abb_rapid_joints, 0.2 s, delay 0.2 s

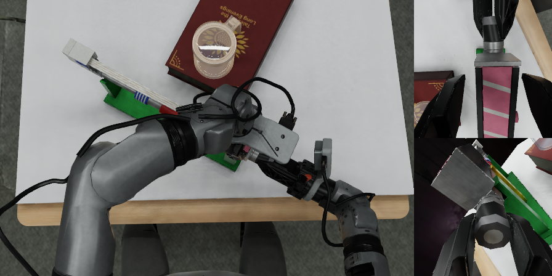R joints -2 -31 11 27 55 14 68, 237 -120 111, 51 86 1, 59 -34 -74, 28. L joints -109 10 -105 25 -53 27 -55, 262 -83 179, -10 -21 -97, -86 51 -2, 52. Camera 125 -11 952, 18 -1 -98, -4 -100 0
T_ROB_R: MoveAbsJ [-1.7,-30.8,10.8,26.7,55.0,13.7,68.2], vmax, fine, tool0;
T_ROB_R: g_MoveTo 27.5;
T_ROB_L: MoveAbsJ [-109.4,10.0,-105.0,24.6,-53.0,26.6,-54.6], vmax, fine, tool0;
T_ROB_L: g_MoveTo 52.4;

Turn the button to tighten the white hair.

T_ROB_R: g_MoveTo 14.1;
T_ROB_L: MoveAbsJ [-108.9,25.7,-100.8,6.9,-59.5,30.5,-42.8], vmax, fine, tool0;
T_ROB_L: g_MoveTo 51.3;
